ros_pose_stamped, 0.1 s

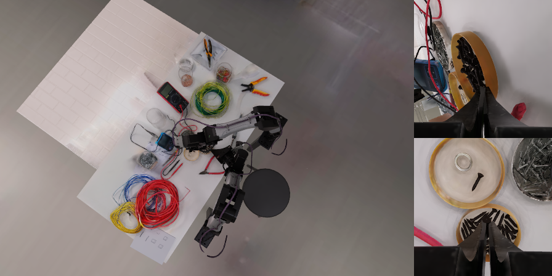R 299 8 80, 33 31 -89, 67 -75 -1, 3. L 213 -29 24, 80 -30 -51, -52 6 -85, 0. Camera 146 136 1351, 10 -15 -98, -83 -56 0
right_pose: {position: {x: 0.2992, y: 0.0084, z: 0.0799}, orientation: {x: -0.910, y: -0.345, z: -0.212, w: 0.088}}
right_gripper: {position: 0.0027}
left_pose: {position: {x: 0.2127, y: -0.0295, z: 0.0236}, orientation: {x: -0.540, y: 0.683, z: -0.423, w: 0.252}}
left_gripper: {position: 0.0000}

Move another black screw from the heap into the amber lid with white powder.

right_pose: {position: {x: 0.3024, y: 0.0513, z: 0.0638}, orientation: {x: -0.906, y: -0.344, z: -0.225, w: 0.096}}
right_gripper: {position: 0.0000}
left_pose: {position: {x: 0.2080, y: -0.0232, z: 0.0100}, orientation: {x: -0.536, y: 0.699, z: -0.403, w: 0.247}}
